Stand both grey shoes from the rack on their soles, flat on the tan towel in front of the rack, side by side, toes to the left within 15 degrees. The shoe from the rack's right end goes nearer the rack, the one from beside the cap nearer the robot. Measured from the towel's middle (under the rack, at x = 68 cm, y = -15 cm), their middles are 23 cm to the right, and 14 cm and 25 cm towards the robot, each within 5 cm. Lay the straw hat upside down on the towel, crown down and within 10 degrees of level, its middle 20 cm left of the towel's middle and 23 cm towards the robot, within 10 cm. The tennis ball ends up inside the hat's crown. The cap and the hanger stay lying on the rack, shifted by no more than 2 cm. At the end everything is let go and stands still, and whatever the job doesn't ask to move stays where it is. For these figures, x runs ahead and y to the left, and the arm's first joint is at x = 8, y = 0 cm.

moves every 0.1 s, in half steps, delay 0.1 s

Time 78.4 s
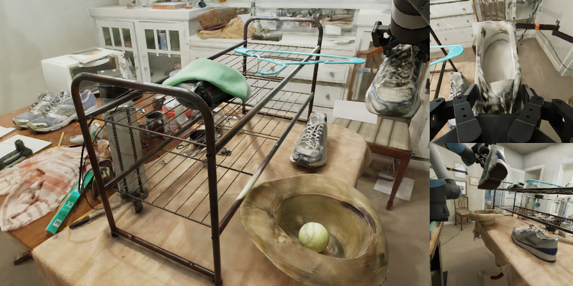C530 R603545411544564564581503441061

hold
R499508506497500501490
R495528527495500501490
R494558557489500503490
R493590585485500505490
R496620598483500508490
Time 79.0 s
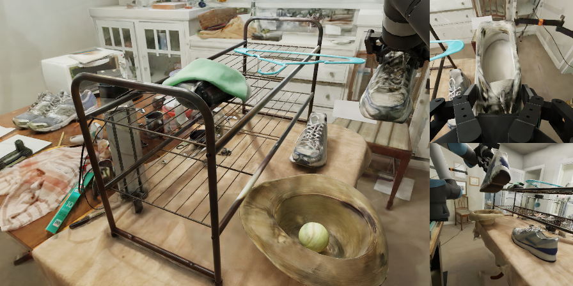C530 R602552417543567561581501441061

R503644607482500510490
R511662605481500512490
R520672594479500511490
R527674579481500512490
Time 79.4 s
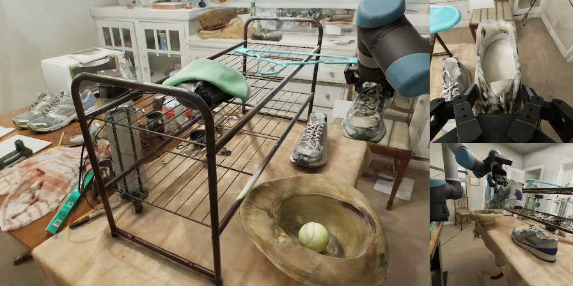C530 R603578435539576552581500441061

R530664563484500511490
R529644545488500512490
R522610530490500508490
R516570517494500506490
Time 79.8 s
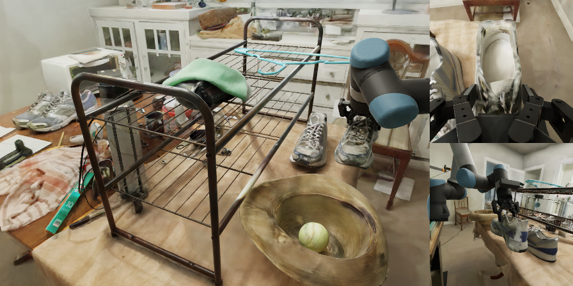C530 R608607445533583544581499441061

R506530509
R503506507
hold
hold
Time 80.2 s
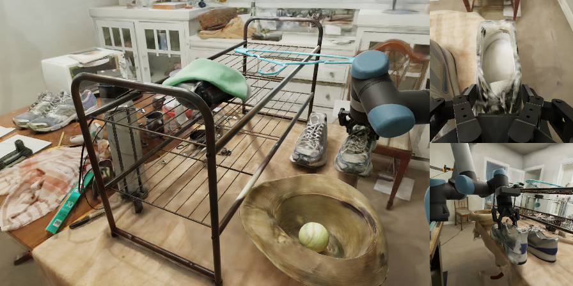C530 R609613446531585543581500441061

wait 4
R499506506499498502490
R497512512
R496514514
R496514514499500502490
R495512511
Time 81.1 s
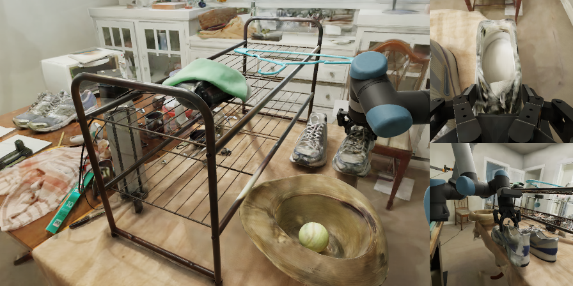C530 R609615448530585542581500442061

R495512511497498501490
R497510510
R497510510
R496510507
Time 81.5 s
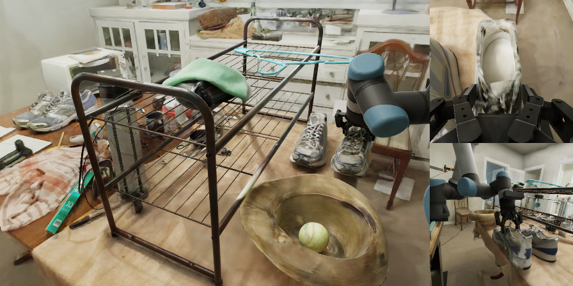C530 R608617450530586541582499442061

R496510507
R497508505
R497508505
R497506505499500502490
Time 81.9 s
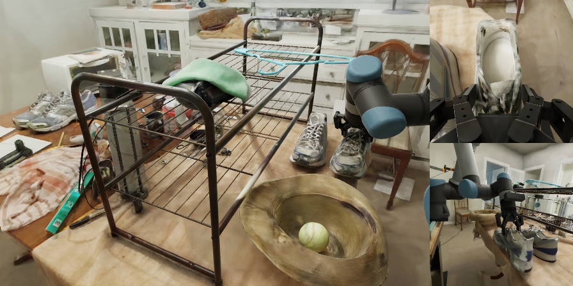C530 R608618452530586541582499442061

R497506505
R496504502
R496504502
R498504503
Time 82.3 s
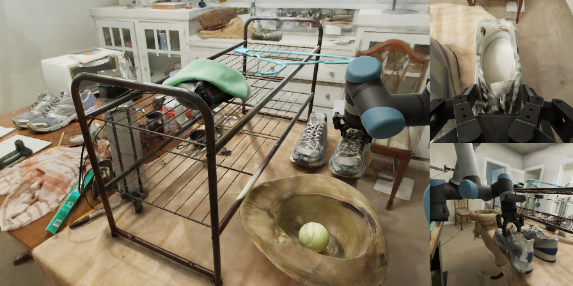C530 R608619452529587541582500443061

R498506503
R499506502
R496506502
R498504503
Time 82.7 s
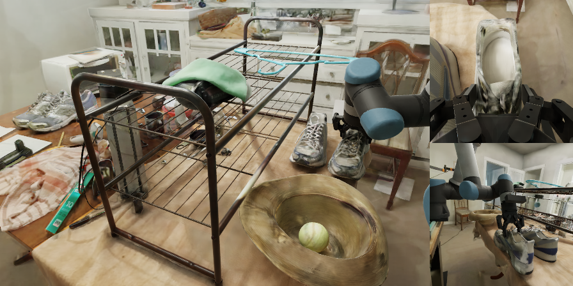C530 R608620453529587541582500442061

R498504503
R498504503
R498506503
R498506503
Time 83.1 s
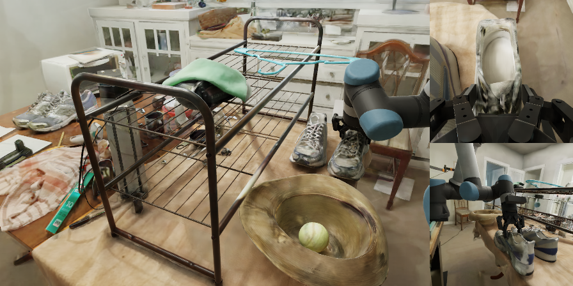C530 R607621453529587541582500442061

R497504501
hold
hold
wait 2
R498500499500500500517
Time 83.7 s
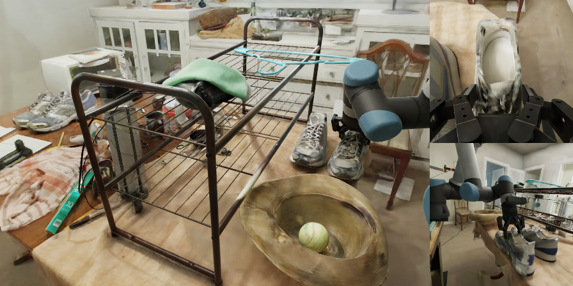C530 R607622453529587541582500442061

R500500500500500500517
R500500500500500500517
R500500500500498500513
R497490493
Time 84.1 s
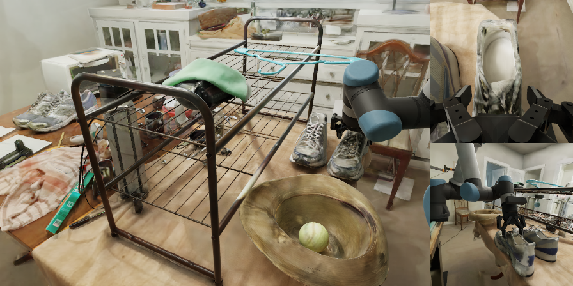C530 R607622453529586541582500442077

R493482489
R492474483
R492474483
R492474483
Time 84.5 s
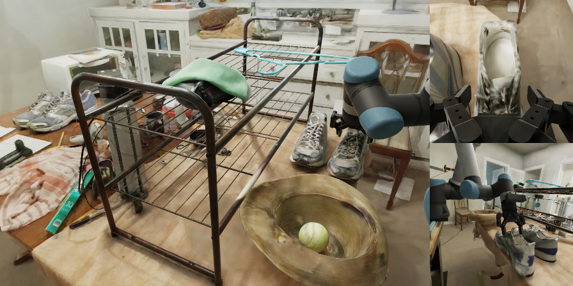C530 R606619452529586541582500443078

R492474483
R490474482
R491474480
R491474480
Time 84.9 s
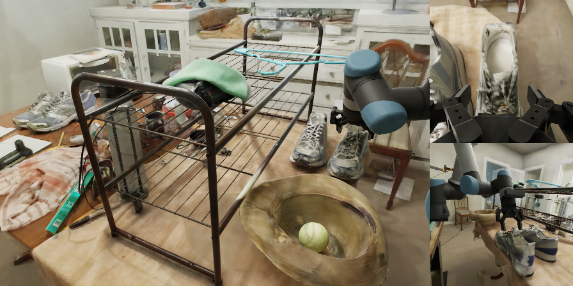C530 R604614449529586541582500443078

R493474481
R490474482
R491474480
R491474480
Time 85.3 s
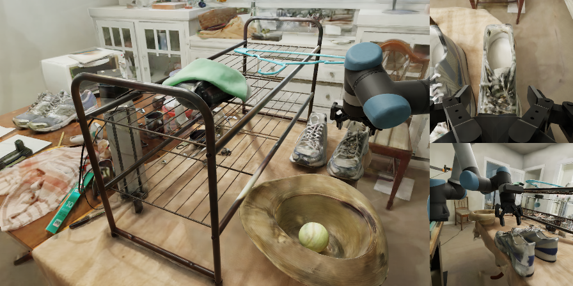C530 R603609447529586541582500443078

R493472481
R492474483
R491474480
R495484485
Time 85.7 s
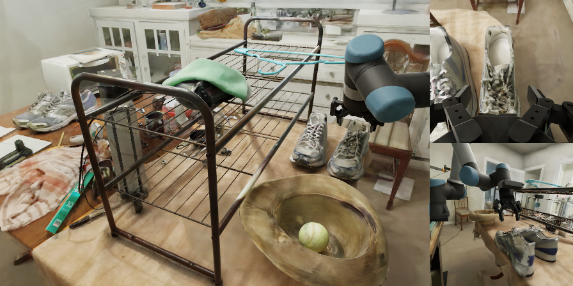C530 R601605444529586541582500443078

R498492492
hold
hold
hold
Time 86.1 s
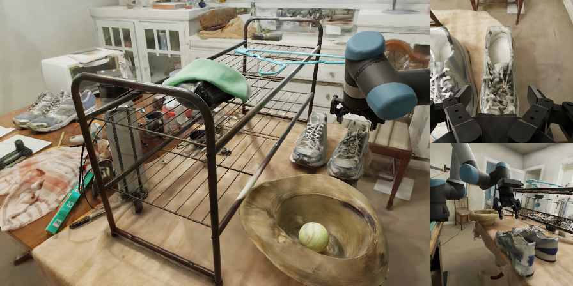C530 R600603443529586541582500443078

hold
hold
hold
hold
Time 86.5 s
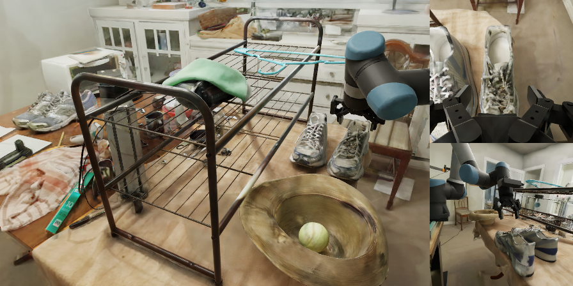C530 R600603443529586541582500443078

hold
hold
hold
hold
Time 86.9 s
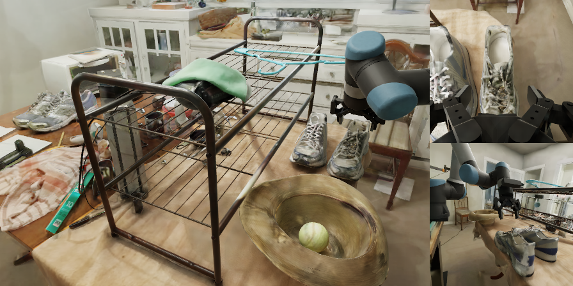C530 R600603443529586541582500443078

hold
hold
hold
